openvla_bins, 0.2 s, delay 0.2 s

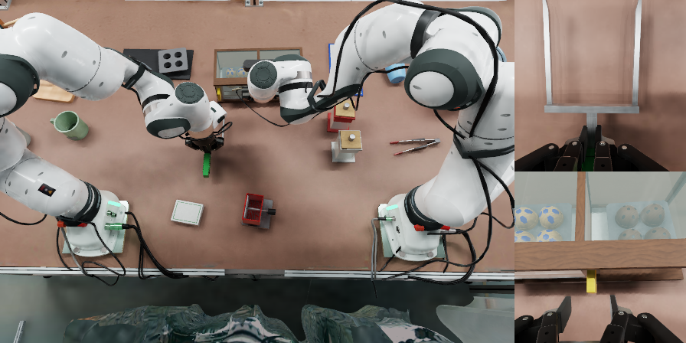R 17 -271 1119, 1 -8 100, 100 -3 -1, 50. L -178 -75 1091, -1 35 94, 100 2 1, 12. Camera 1034, -1 -36 -93

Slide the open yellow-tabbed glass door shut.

128 128 127 129 128 127 142 110 121 131 127 129 130 0
